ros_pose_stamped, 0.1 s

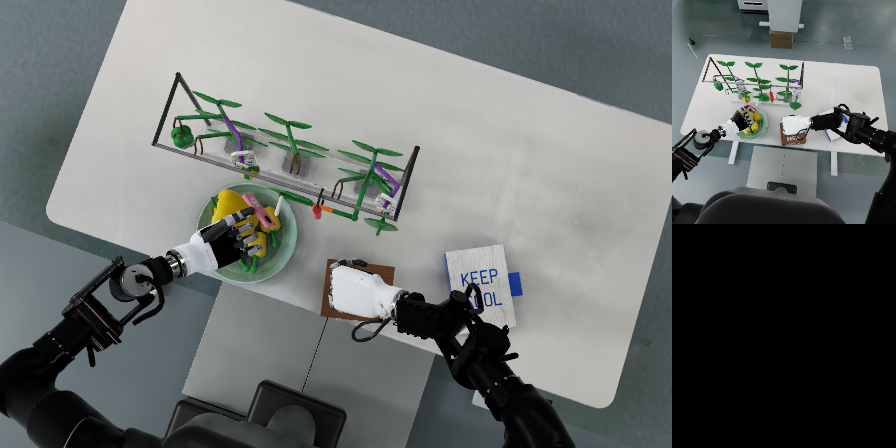R 357 -25 132, 1 1 -100, -24 97 1, 45, tips -27 111 188, -31 178 207, -38 125 157, -59 130 148, -79 136 140. L 426 200 183, 79 -49 37, 31 -20 -93, 32, tips 9 112 197, 12 179 203, 23 127 151, 45 133 146, 66 138 140. Camera 279 -9 1560, 12 5 -99, 35 -94 0
right_pose: {position: {x: 0.3571, y: -0.0253, z: 0.1316}, orientation: {x: -0.123, y: 0.992, z: 0.006, w: 0.007}}
right_gripper: {position: 0.0453}
right_thumb: {thumb_x: -0.0270, thumb_y: 0.1115, thumb_z: 0.1879}
right_index: {index_x: -0.0311, index_y: 0.1779, index_z: 0.2069}
right_middle: {middle_x: -0.0382, middle_y: 0.1248, middle_z: 0.1570}
right_ring: {ring_x: -0.0586, ring_y: 0.1303, ring_z: 0.1482}
right_little: {little_x: -0.0789, little_y: 0.1362, little_z: 0.1400}
left_pose: {position: {x: 0.4256, y: 0.2003, z: 0.1829}, orientation: {x: -0.274, y: 0.492, z: -0.724, w: 0.399}}
left_gripper: {position: 0.0324}
left_thumb: {thumb_x: 0.0094, thumb_y: 0.1123, thumb_z: 0.1966}
left_index: {index_x: 0.0116, index_y: 0.1793, index_z: 0.2030}
left_middle: {middle_x: 0.0229, middle_y: 0.1272, middle_z: 0.1507}
left_ring: {ring_x: 0.0446, ring_y: 0.1330, ring_z: 0.1456}
left_little: {little_x: 0.0659, little_y: 0.1377, little_z: 0.1403}

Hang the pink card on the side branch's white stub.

right_pose: {position: {x: 0.3571, y: -0.0253, z: 0.1314}, orientation: {x: -0.123, y: 0.992, z: 0.006, w: 0.007}}
right_gripper: {position: 0.0514}
right_thumb: {thumb_x: -0.0269, thumb_y: 0.1120, thumb_z: 0.1876}
right_index: {index_x: -0.0312, index_y: 0.1771, index_z: 0.2069}
left_pose: {position: {x: 0.4229, y: 0.1903, z: 0.1802}, orientation: {x: -0.398, y: 0.405, z: -0.741, w: 0.358}}
left_gripper: {position: 0.0182}
left_thumb: {thumb_x: 0.0093, thumb_y: 0.1115, thumb_z: 0.1966}
